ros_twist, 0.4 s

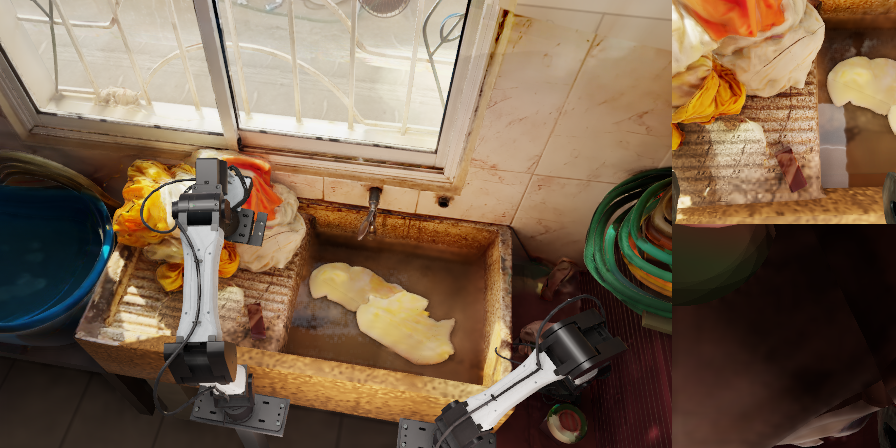R 235 -498 19, 29 -1 -96, -11 -99 -2, 95. L 279 267 486, 48 -1 -88, -3 -100 0, 98. Camera -338 -43 1414, 58 10 -81, 16 -99 0

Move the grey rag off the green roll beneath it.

right_twist: {linear: {x: -0.001, y: 0.000, z: 0.000}, angular: {x: 0.00, y: 0.00, z: 0.00}}
right_gripper: {position: 0.096}
left_twist: {linear: {x: 0.000, y: 0.000, z: 0.000}, angular: {x: 0.00, y: 0.00, z: 0.00}}
left_gripper: {position: 0.098}
